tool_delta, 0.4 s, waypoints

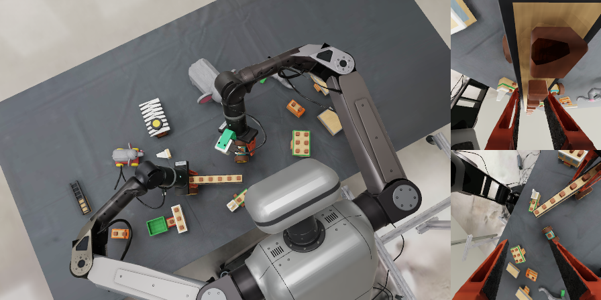R 49 1011 223, 16 85 -50, -79 42 45, 65. L -105 1172 141, 48 87 5, -4 -4 100, 31. Camera 1281, 0 98 21, 100 0 0

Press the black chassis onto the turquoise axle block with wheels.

R500500500500500500501 L489502511501499498487
